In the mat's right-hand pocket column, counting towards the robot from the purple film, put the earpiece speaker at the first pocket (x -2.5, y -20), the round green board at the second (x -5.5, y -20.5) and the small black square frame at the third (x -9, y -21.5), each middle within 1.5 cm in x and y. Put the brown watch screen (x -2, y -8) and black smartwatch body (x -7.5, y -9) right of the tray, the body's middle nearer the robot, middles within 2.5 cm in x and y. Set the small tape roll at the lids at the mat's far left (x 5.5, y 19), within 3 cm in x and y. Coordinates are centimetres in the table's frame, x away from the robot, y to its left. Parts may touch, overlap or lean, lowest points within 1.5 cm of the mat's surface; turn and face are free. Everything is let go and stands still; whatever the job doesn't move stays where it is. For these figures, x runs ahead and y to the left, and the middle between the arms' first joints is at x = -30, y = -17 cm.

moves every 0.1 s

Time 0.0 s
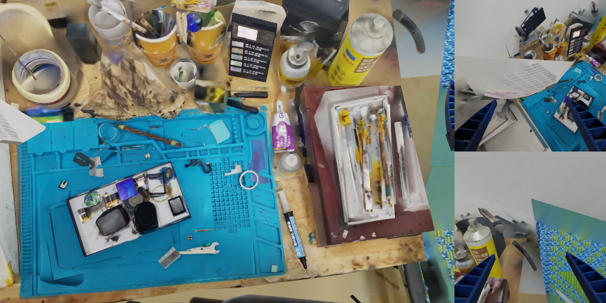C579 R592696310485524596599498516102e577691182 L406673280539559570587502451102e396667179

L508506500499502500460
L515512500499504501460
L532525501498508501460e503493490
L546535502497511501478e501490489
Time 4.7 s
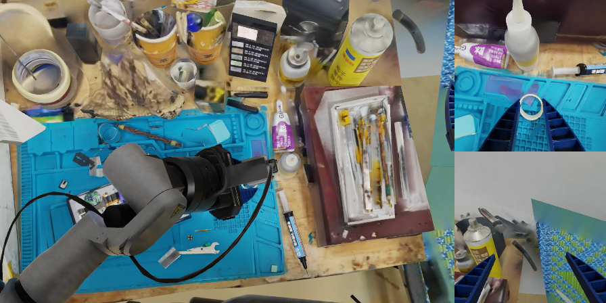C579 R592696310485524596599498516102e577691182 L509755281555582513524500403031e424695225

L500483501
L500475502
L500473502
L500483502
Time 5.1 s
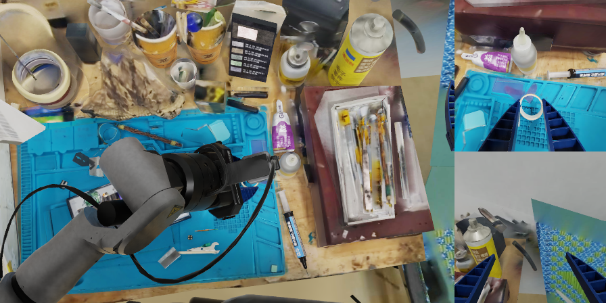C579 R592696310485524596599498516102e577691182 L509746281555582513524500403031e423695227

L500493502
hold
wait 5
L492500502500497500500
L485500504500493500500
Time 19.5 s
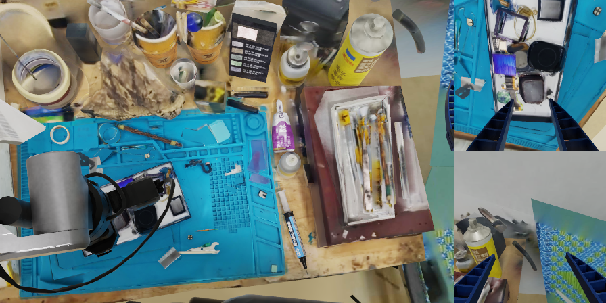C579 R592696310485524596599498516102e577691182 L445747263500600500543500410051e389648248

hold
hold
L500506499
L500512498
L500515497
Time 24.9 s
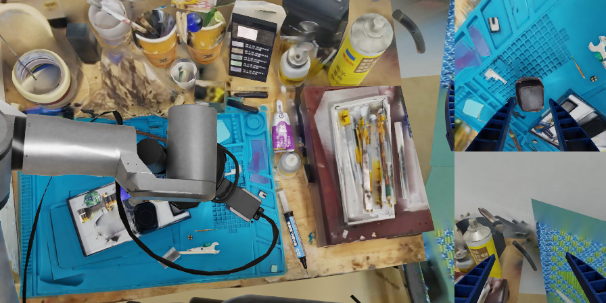C579 R592696310485524596599498516102e577691182 L485751279500600500447500415052e425655274

L486474493500515500500
L471485484500528500500
L460497476501538500500
L454503472500539501500
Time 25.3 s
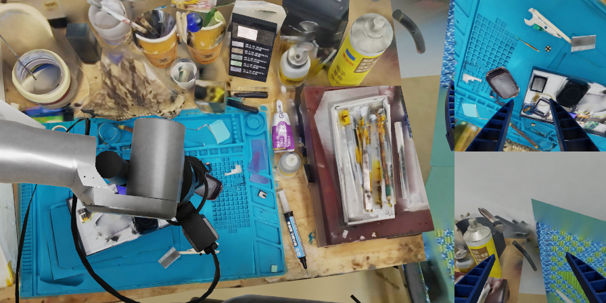C579 R592696310485524596599498516102e577691182 L473746273500600501416501446052e415648272

L456503471499538501500
L468502480500527500500
L480502486500516500500
L492501494500507500500
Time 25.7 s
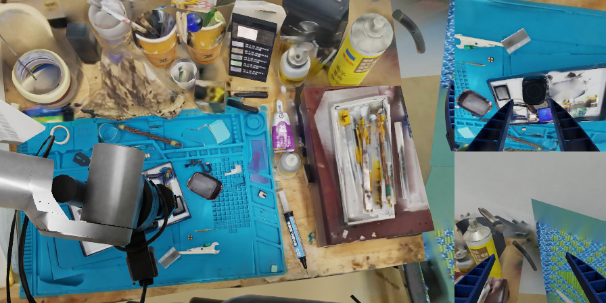C579 R592696310485524596599498516102e577691182 L462747267500600501402500478052e405643267

L497501497
hold
hold
L499508499
L498517498
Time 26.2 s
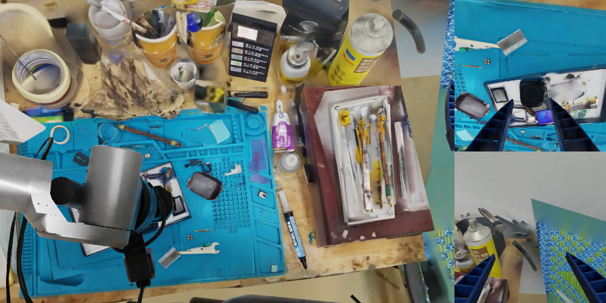C579 R592696310485524596599498516102e577691182 L461749266500600501402500479052e405644267

L498520498
L499518498
L500511499499501500494
L500504499499501500494e499507497
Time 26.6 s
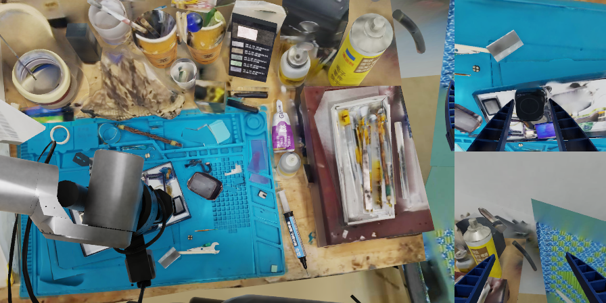C579 R592696310485524596599498516102e577691182 L461755266500600500402500480048e406648266

L500501500500500500488e498505497
L500500501500499500488
L500500501500500501488
L500500501500500501488
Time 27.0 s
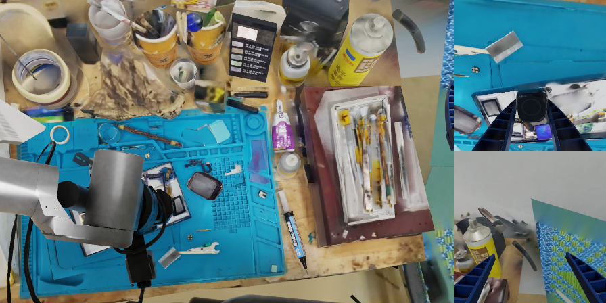C579 R592696310485524596599498516102e577691182 L461755265500600500402500480041e406649266

L500499501500500500494
L500499501500500500494
L500500501500500500494
L501500501500500500504
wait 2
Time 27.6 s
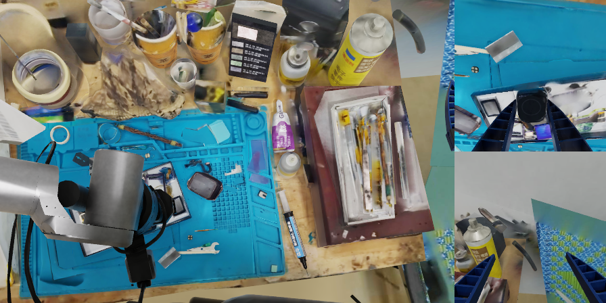C579 R592696310485524596599498516102e577691182 L460755266500600499402499480041e406648266

L500497503
L499494505
L498485506
L499477505
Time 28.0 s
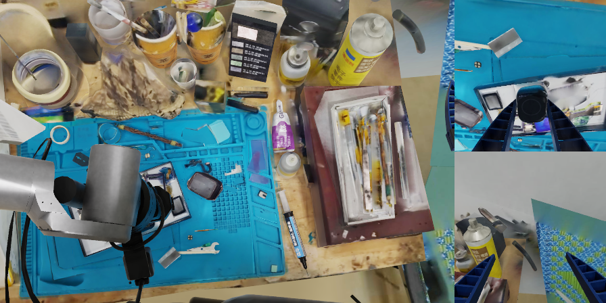C579 R592696310485524596599498516102e577691182 L460751267500600499402499479041e405646266

L500478504
L500483504
L500491502
L500497502
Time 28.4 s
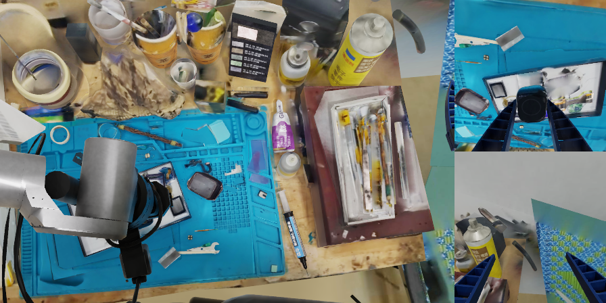C579 R592696310485524596599498516102e577691182 L460746267500600499402500480041e404642266

hold
hold
L503499500500493500500
L507499499500486500500
L517500496500472500500
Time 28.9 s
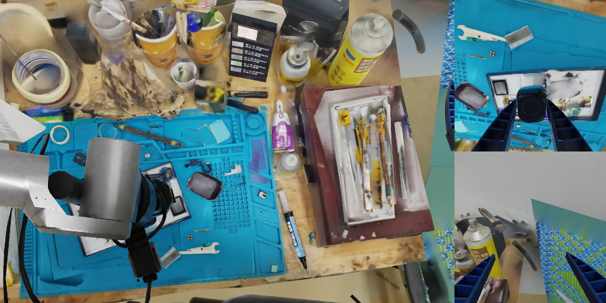C579 R592696310485524596599498516102e577691182 L462745267499600499407499463041e405644267

L523500494500460500500
L528499494500455499500
L529499494500452499500
L530500494500452500500e520528502
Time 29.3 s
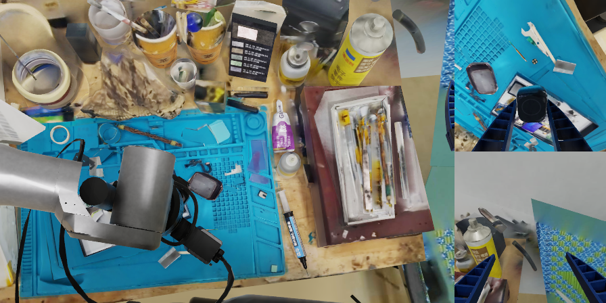C579 R592696310485524596599498516102e577691182 L472745264500600500452499412041e412653268

L530500493500452500500
L530499493500452499500
L529499493500452499500
L524502495500461500500e522514503
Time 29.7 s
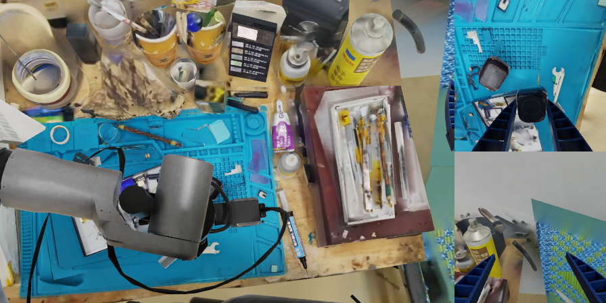C579 R592696310485524596599498516102e577691182 L483745261500600500521500402041e420663268

L519505495500470500500e519507505
L510517498500484500500
L504527499500495500500
L499525498
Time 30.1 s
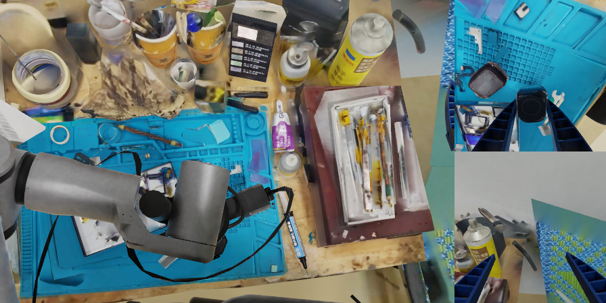C579 R592696310485524596599498516102e577691182 L487752261500600500541500409041e425666268

L500517498e506494506
L500508499500500500514e507486511
L499501501501501501509
L499500500500501500505
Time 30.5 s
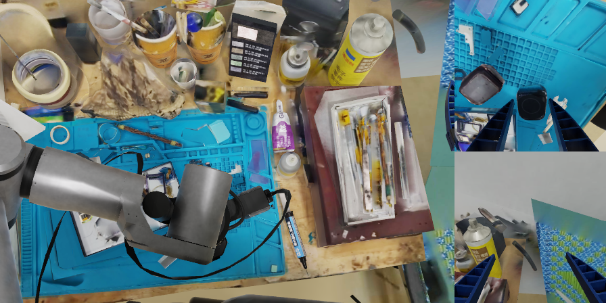C579 R592696310485524596599498516102e577691182 L487755261500600500541500409050e427664270

hold
Le501496503
Le502496503
hold
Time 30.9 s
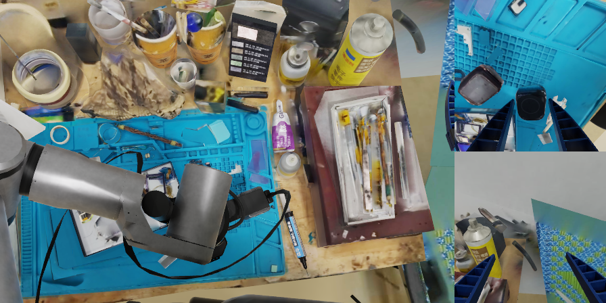C579 R592696310485524596599498516102e577691182 L487755260501600500541500409050e427663270

hold
hold
L500493500
L500486500
L494478505502501498494
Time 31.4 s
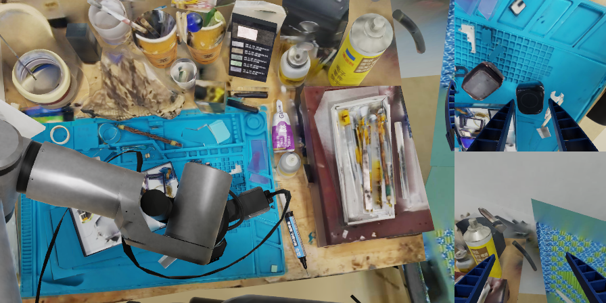C579 R592696310485524596599498516102e577691182 L487752260501600500540499409049e425660271

L488474510503501496494e481469507
L476484518504503492495e462467496
L466496524505505490500
L467502517504502493500
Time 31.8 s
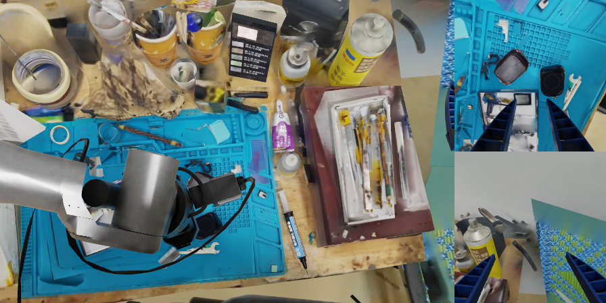C579 R592696310485524596599498516102e577691182 L478746268513599505536500407043e411650269

L479502510502501495500
L492501503501501497500
L495501502
L500501499
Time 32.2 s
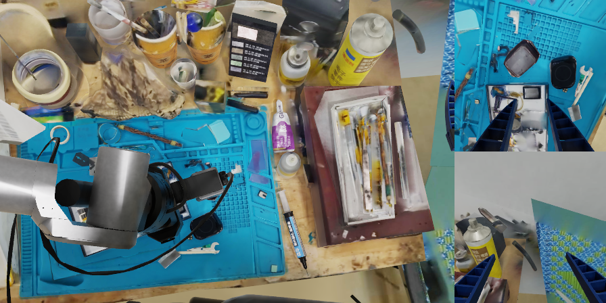C579 R592696310485524596599498516102e577691182 L474747270516598506535500406043e405648266

hold
hold
L501509500
L502517501
L502520500
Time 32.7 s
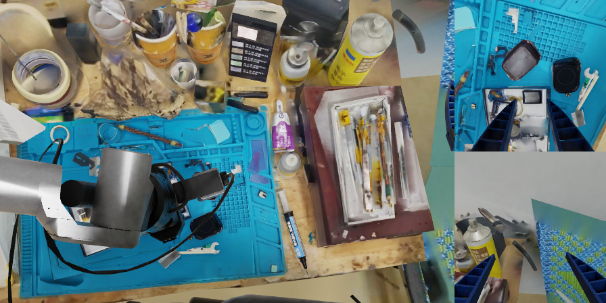C579 R592696310485524596599498516102e577691182 L475751270516598507535500406043e406650266

L502519500
L502513500
L501507500
L501503500
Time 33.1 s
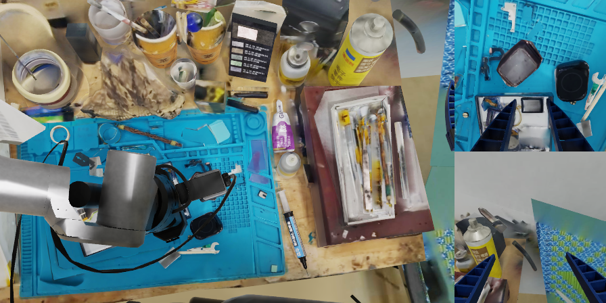C579 R592696310485524596599498516102e577691182 L475755270516598506535500407043e408653266

hold
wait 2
L500501500500500500494
L500501500500500500494
L500502500500500500488
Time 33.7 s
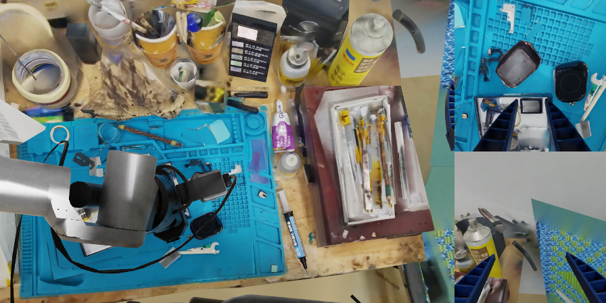C579 R592696310485524596599498516102e577691182 L476755270517598506535500406037e408653266

L499502500500500501488
L498501500500500501488
L498500500500500501488
L498500500500500501494
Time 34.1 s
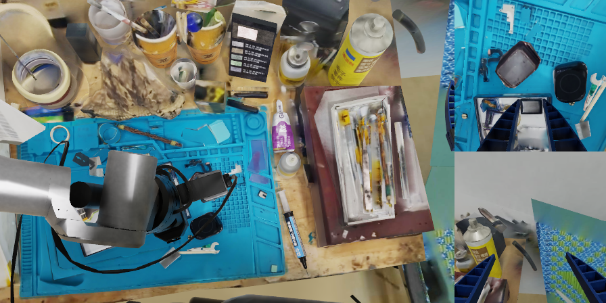C579 R592696310485524596599498516102e577691182 L476755270517598506535500406033e408653266

L498500500500500501494
L499500500500500500494
L499500500500500500504
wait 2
L500496500
L500492500
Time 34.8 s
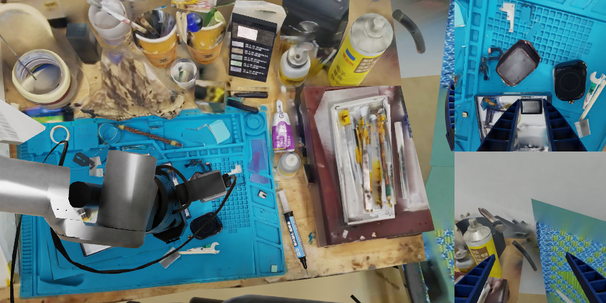C579 R592696310485524596599498516102e577691182 L475754270516598506535500406033e407652266

L500483501
L500475502
L501477503
L501483503
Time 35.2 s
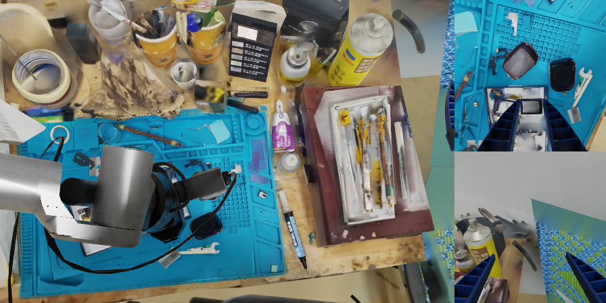C579 R592696310485524596599498516102e577691182 L475747270516599506535500406033e406648266

L500491502
L500497501
hold
hold
L509499498500504500500
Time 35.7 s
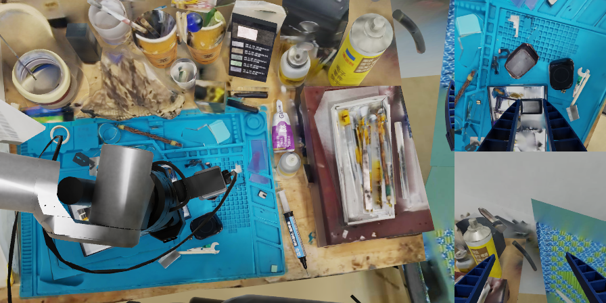C579 R592696310485524596599498516102e577691182 L476745270516598506534500406033e407648267

L519499495500508500500
L541499490500517500500
L556500485500525500500
L567499481500529499500e558522519
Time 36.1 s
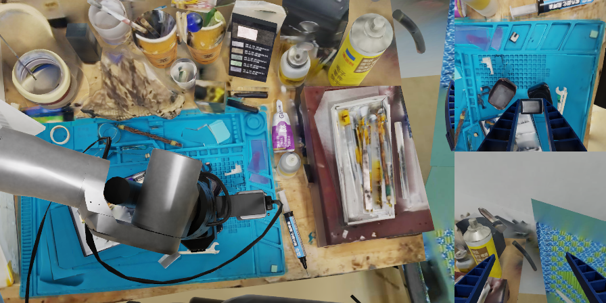C579 R592696310485524596599498516102e577691182 L493745264517599501507500400033e421652273

L567499481500529500500e563521514
L561500483500524500500
L552503488500520500500
L529517494500512500500
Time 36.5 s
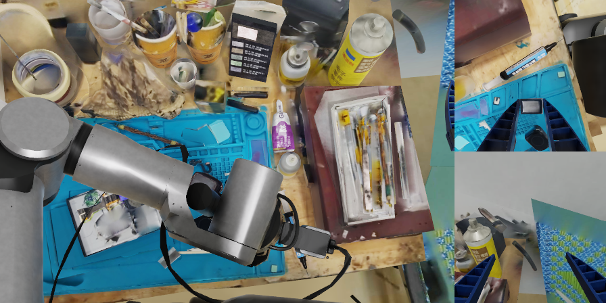C579 R592696310485524596599498516102e577691182 L515747257517598495475500403033e442658276

L512528498500504499500
L500526499
L500518498
L500508499500500500514
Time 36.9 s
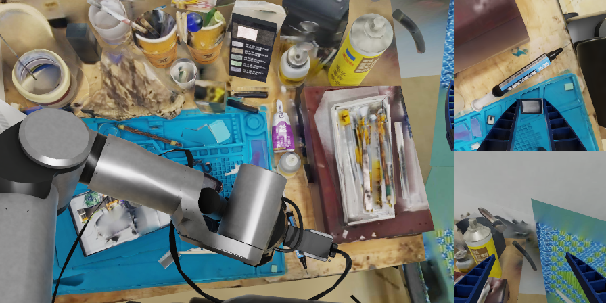C579 R592696310485524596599498516102e577691182 L516755257517598495473500404034e445662274

L500503499500500501510
L501500500500500500506e500505498
Le498504498
hold
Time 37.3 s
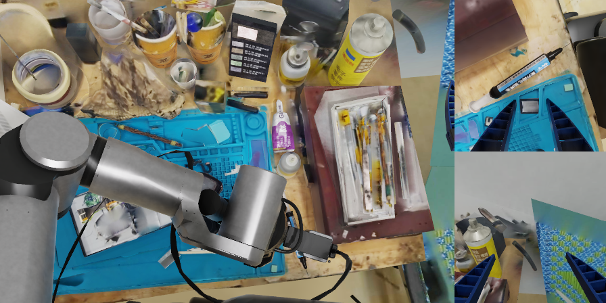C579 R592696310485524596599498516102e577691182 L516756256517598495473499404043e445663273

hold
hold
L500490500500500500494
L500480500500500500494
L489474503501504501495
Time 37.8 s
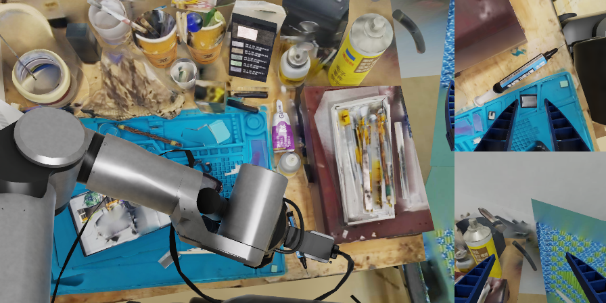C579 R592696310485524596599498516102e577691182 L515750256516599494472499404037e443661274

L476474506502508503500
L454485510503514506500
L439496513503519507500
L429502513503520508500
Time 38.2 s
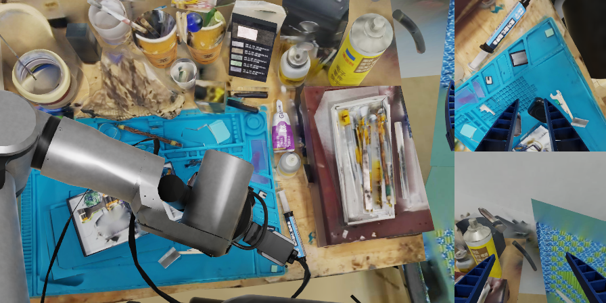C579 R592696310485524596599498516102e577691182 L496746261507600496451500413036e432652276

L430501513504520508500
L430501512505520507500e453484486
L430501512505520507500e451486480
L428502510505520507500
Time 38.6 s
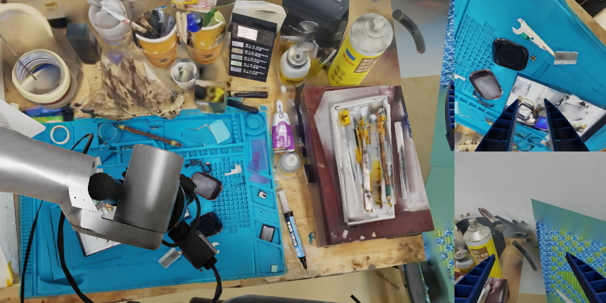C579 R592696310485524596599498516102e577691182 L468746268498600503426500433036e413644271

L429502511506520506500
L431502510506519505500
L433502509506518505500e454487458
L451502506504512504500e465495464
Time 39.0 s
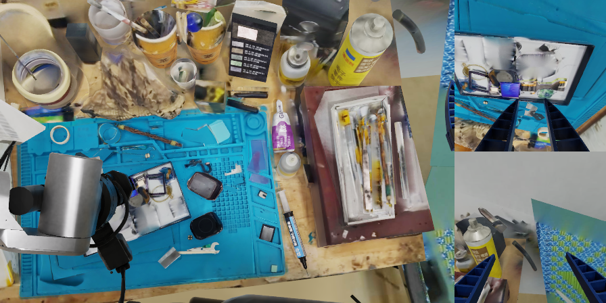C579 R592696310485524596599498516102e577691182 L441746274493599514410500456036e396637260

L469502502502506502500
L488500502501504500500
L495500500
hold
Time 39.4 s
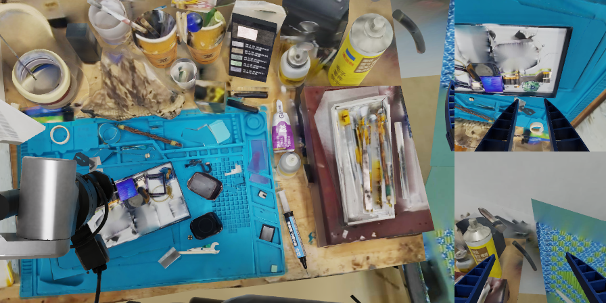C579 R592696310485524596599498516102e577691182 L436746275493598516408500460036e391636255

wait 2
L501507498
L501514498
L501516497
L501514497
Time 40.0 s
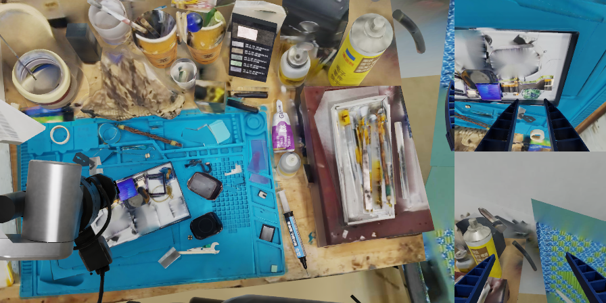C579 R592696310485524596599498516102e577691182 L436751274493598516408500460036e392639256

L501510498e499512496
L499508500e498510494
L498505504
L498504507
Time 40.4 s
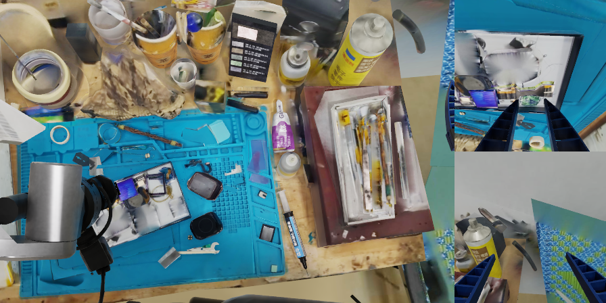C579 R592696310485524596599498516102e577691182 L436754274492599515408499460036e392642255

L499503505
L500503503
L501502501
L502501500500502499500
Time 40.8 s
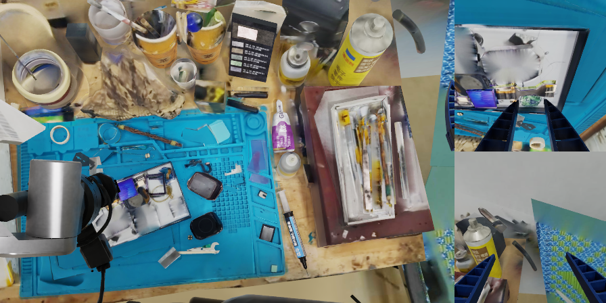C579 R592696310485524596599498516102e577691182 L436755275493599516408500461036e392642255

L502500498500506499500
L501500496500508500500
L501500494500508500500
L502500495500508500500
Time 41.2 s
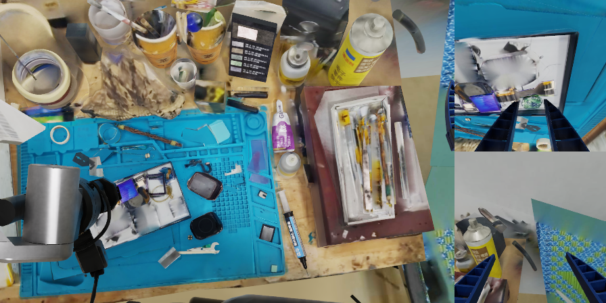C579 R592696310485524596599498516102e577691182 L437755274495599516404500471036e392642254

L501502497500505500500
L500503499e498506496
L500502500e498505496
hold
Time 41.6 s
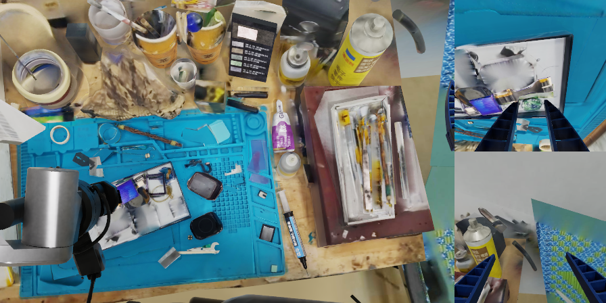C579 R592696310485524596599498516102e577691182 L437755273496598517403500474036e391643253

hold
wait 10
L499501500500500500494
L499501500500500500494
L500501500500500500488
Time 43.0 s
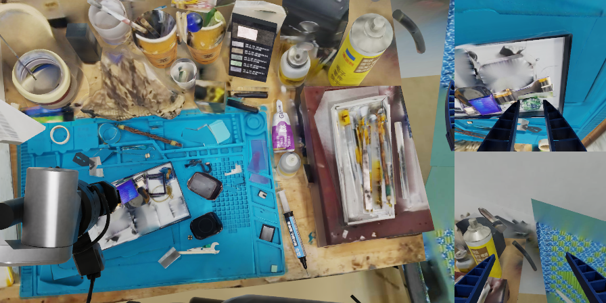C579 R592696310485524596599498516102e577691182 L437755273495598517403500474031e391643253

L500501500500500500488
L501501499500500500488
L501501499500500500488
L500501499500500500494
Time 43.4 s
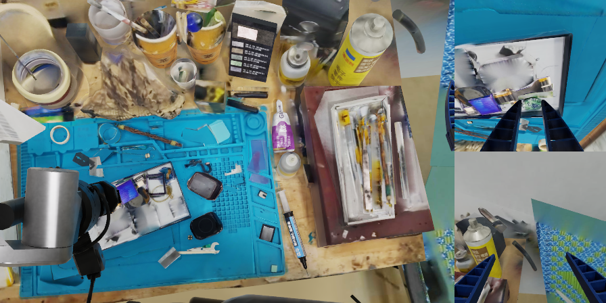C579 R592696310485524596599498516102e577691182 L437755273495598517403500474028e391643253

L500501499500500500494
L501501499499500500494
L501501499499500500504
hold
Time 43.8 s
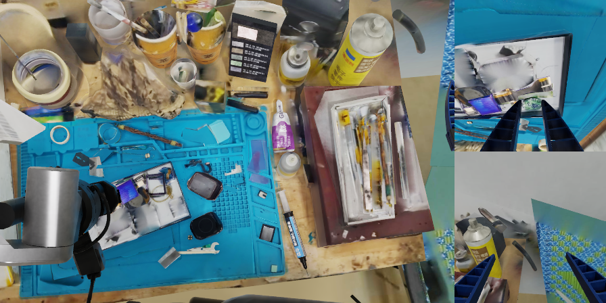C579 R592696310485524596599498516102e577691182 L437755273495598517403500474028e391643253

hold
hold
L498499498
L495496497
L494486497
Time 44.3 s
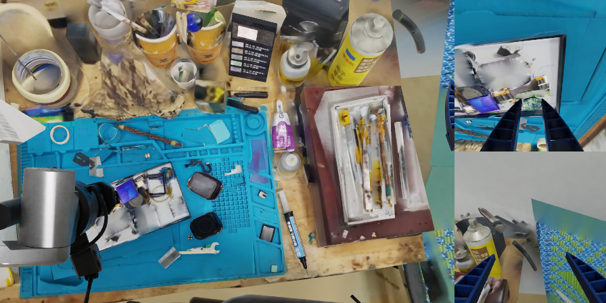C579 R592696310485524596599498516102e577691182 L436754272495599516403500474028e390641252

L497477498
L499477501
L500481503
L499489502
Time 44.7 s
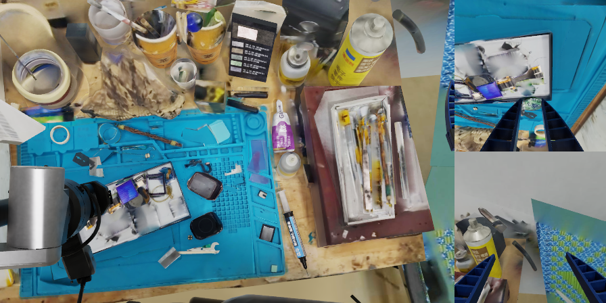C579 R592696310485524596599498516102e577691182 L435746272495599516403500474028e388636251

L499496502
hold
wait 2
L509499501
L517499501501501500500
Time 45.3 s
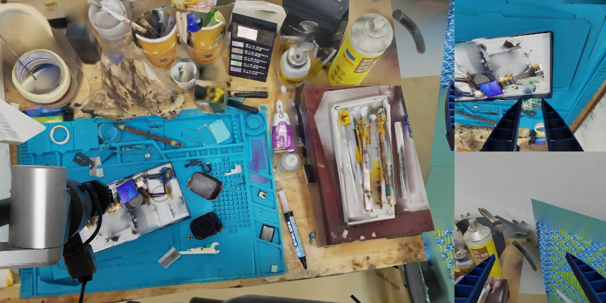C579 R592696310485524596599498516102e577691182 L436746272495599516404499474028e390637252

L540499499501503499500
L555499498500504500500
L568499498500506499500
L569499499500506499500e548537533
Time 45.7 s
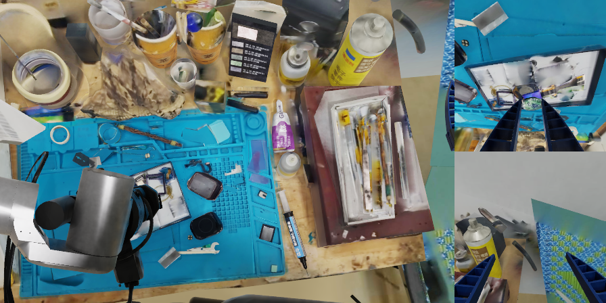C579 R592696310485524596599498516102e577691182 L458746270495598517402499479028e403648263

L570499499500505499500e555533530
L571498498501505499500
L570498498501506500500
L569499498500505500500
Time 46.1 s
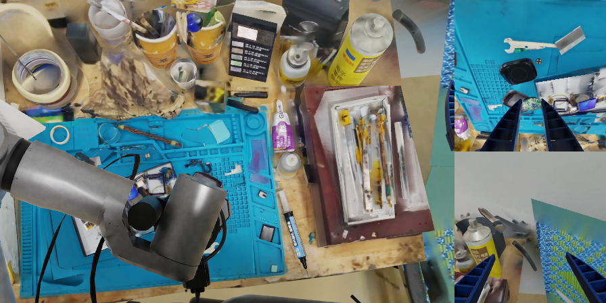C579 R592696310485524596599498516102e577691182 L486745268497598517401499486028e427659272

L569499499500504499500e569504515
L569498498501505499500e569497511
L556502500501505500500
L544507499500503500500
